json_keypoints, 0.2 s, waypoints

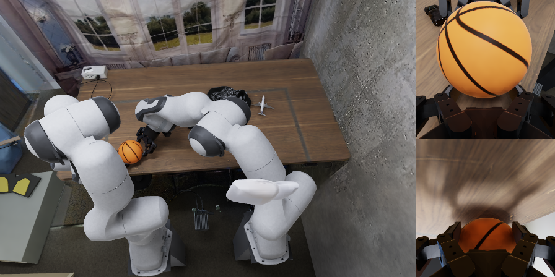R 414 308 38, -37 60 -71, -87 -50 2, 72. L 369 387 33, 33 -60 -73, -86 -50 2, 72. Camera -200 2 1129, 51 -3 -86, -8 -100 -1
{"right": {"points": [457.8, 235.9, 122.8, 453.8, 331.4, 36.9, 374.1, 285.5, 38.9]}, "left": {"points": [329.6, 458.6, 120.9, 329.4, 363.8, 34.0, 408.9, 410.2, 32.1]}}

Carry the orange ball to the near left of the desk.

{"right": {"points": [465.9, 238.3, 107.8, 462.3, 334.8, 23.0, 383.0, 288.1, 23.2]}, "left": {"points": [332.6, 461.8, 110.3, 336.4, 365.6, 25.1, 415.4, 412.7, 25.1]}}
